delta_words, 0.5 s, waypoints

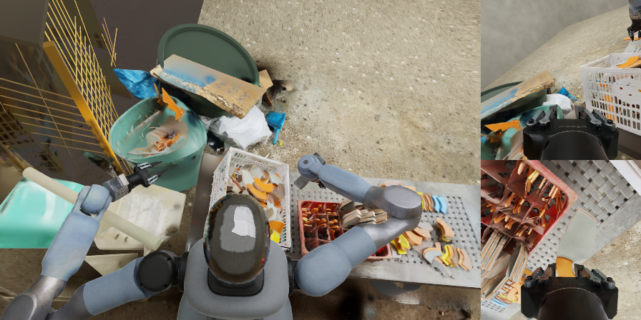R 413 1210 632, 42 88 23, -56 5 83, 33. L -292 991 590, 58 43 69, 54 44 -72, 33. Camera 1447, 2 85 53, 100 -2 0

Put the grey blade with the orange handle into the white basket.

R left 134 up 82 near 53 tipaway 5 ccw 25 tipleft 5 close 33 L right 124 up 10 away 4 tipaway 17 cw 26 tipleft 15 close 1
